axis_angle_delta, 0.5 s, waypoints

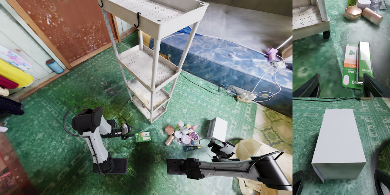R 146 -558 118, 77 -46 -44, -50 -86 1, 98. L 230 127 111, 23 -83 -51, -96 -28 2, 59. Camera 56 -4 927, 53 2 -85, 1 -100 -1

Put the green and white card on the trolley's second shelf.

right position: 0.0 0.0 0.0; gripper: 9.8
left position: -4.9 -0.2 -2.5; rotation: 0.78 -0.04 -0.63 12.9; gripper: 5.8
